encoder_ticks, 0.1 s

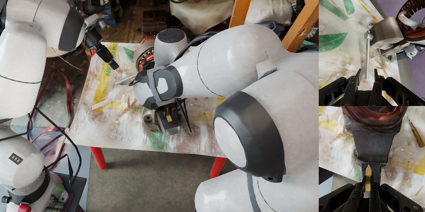R joints 19 -10 19 -154 6 144 3, 320 -61 127, -1 0 -100, 48 -88 0, 13. L joints -19 46 32 -97 -59 85 99, 531 194 73, -39 -72 -57, -71 -16 69, 34. Camera -225 -139 993, 54 11 -83, 19 -98 0
2262,1935,2264,291,2121,3688,2079,13,1831,2575,2411,950,1378,3011,3170,34

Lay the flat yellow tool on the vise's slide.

2258,1934,2263,275,2120,3709,2090,0,1847,2597,2395,981,1371,2986,3173,35
